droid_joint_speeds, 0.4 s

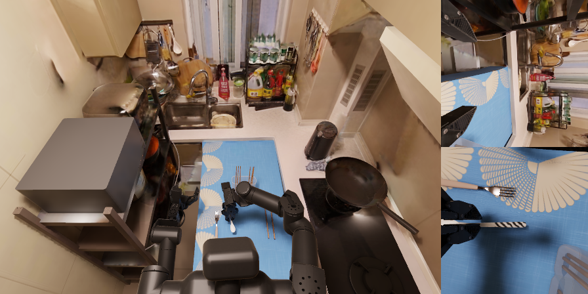R joints -76 -16 95 -66 -151 44 -66, 450 -17 49, 0 0 -100, 17 -98 0, 8. L joints -1 9 0 -119 8 43 -6, 584 220 190, 95 -15 -28, -15 -99 1, 108. Camera -106 -5 1306, 66 3 -75, 2 -100 -3

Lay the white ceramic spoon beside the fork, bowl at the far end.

[-0.26, 0.31, 0.08, 0.22, 1.71, 1.28, 1.72, 1.00, 0.00, 0.00, 0.00, 0.00, 0.00, 0.00, 0.00, 0.00]
